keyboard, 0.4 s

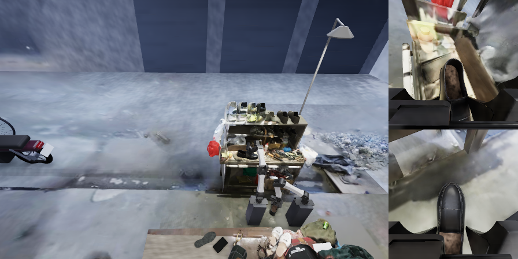R 1042 2201 1338, 28 86 43, 86 -2 -51, 74. L 652 1576 1649, -58 67 47, 34 -33 88, 74. Camera 1946, 0 59 81, 100 0 0

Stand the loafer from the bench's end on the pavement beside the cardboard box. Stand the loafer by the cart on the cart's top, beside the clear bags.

R> a4 r35 s5 L> d12 r15 s31 i1
